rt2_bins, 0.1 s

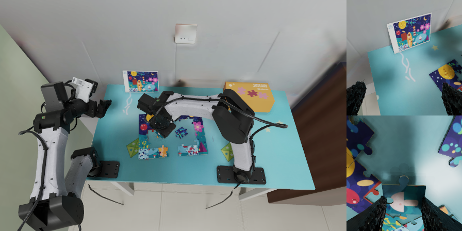R 170 36 37, 3 8 -100, -60 -79 -8, 44. L 231 282 198, 76 -33 -57, -39 -92 1, 94. Camera -195 -25 826, 50 1 -87, 4 -100 1

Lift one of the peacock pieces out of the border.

0 128 128 128 128 128 128 169 128 128 128 128 128 128 0
